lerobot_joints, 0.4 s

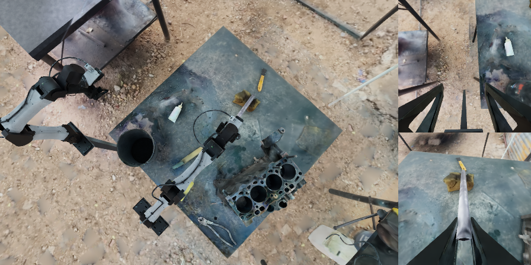R joints 1 140 135 -38 -5 -6, 649 -286 170, 73 10 -67, 15 -99 1, 22. L joints -3 76 83 -64 -1 -2, 324 299 263, 53 0 -85, -1 -100 0, 74. Camera 377 -316 1249, 11 11 -99, 70 -72 0
{"right_j1.pos": 0.7, "right_j2.pos": 140.1, "right_j3.pos": 134.9, "right_j4.pos": -37.5, "right_j5.pos": -5.1, "right_j6.pos": -5.7, "right_grip.pos": 23, "left_j1.pos": -2.6, "left_j2.pos": 76.4, "left_j3.pos": 82.6, "left_j4.pos": -64.2, "left_j5.pos": -1.2, "left_j6.pos": -1.9, "left_grip.pos": 75}

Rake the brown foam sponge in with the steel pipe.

{"right_j1.pos": 4.6, "right_j2.pos": 125.4, "right_j3.pos": 112.3, "right_j4.pos": -36.5, "right_j5.pos": 1.9, "right_j6.pos": 2.4, "right_grip.pos": 0, "left_j1.pos": -2.6, "left_j2.pos": 76.4, "left_j3.pos": 82.6, "left_j4.pos": -64.2, "left_j5.pos": -1.2, "left_j6.pos": -1.9, "left_grip.pos": 75}
